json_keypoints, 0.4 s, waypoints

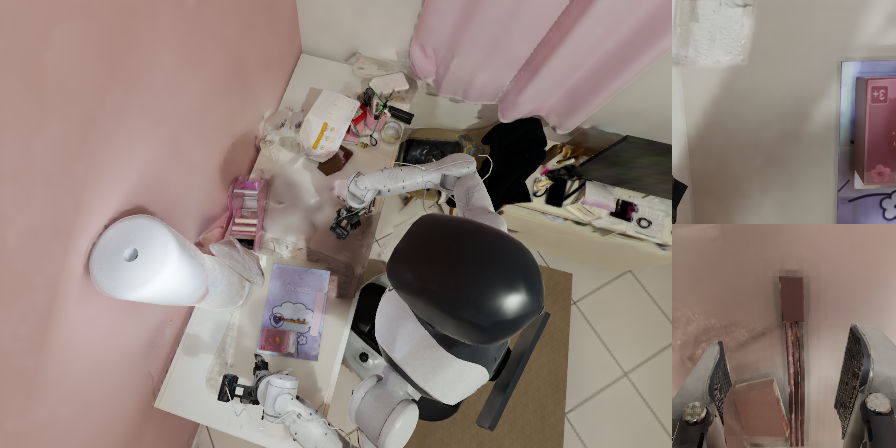R 379 -154 70, -2 43 -90, 100 1 -1, 59. L 309 457 150, 47 27 -84, 47 -88 -2, 119. Camera 202 148 1249, 17 -24 -96, -80 -60 0
{"right": {"points": [380.6, -206.0, 178.2, 339.2, -154.4, 70.5, 418.4, -153.5, 69.6]}, "left": {"points": [252.6, 425.1, 250.4, 342.1, 396.1, 148.5, 276.0, 518.8, 150.8]}}

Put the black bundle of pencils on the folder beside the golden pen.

{"right": {"points": [389.2, -237.8, 176.5, 346.9, -188.2, 68.1, 426.7, -184.2, 68.2]}, "left": {"points": [252.4, 425.3, 250.3, 341.9, 396.4, 148.4, 275.9, 518.9, 150.7]}}
